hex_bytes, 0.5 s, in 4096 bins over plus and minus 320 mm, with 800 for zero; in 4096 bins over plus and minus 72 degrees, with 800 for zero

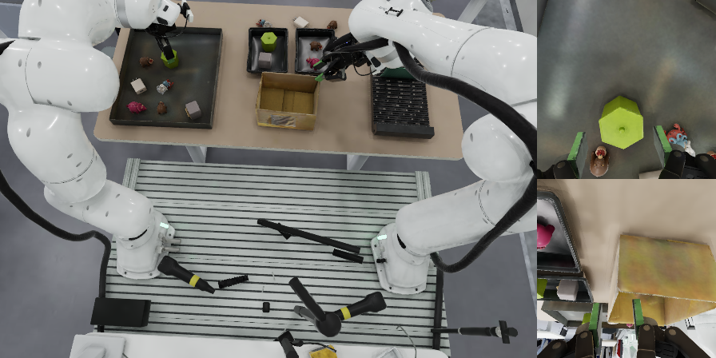R 159 869 666, -58 81 4, 7 10 -99, 32. L -340 932 792, 0 100 0, 45 0 -89, 72. Camera 988, 0 94 34, 100 0 0

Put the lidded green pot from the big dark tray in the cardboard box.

7C27FE81F82779993C9C28008008008008008001D6
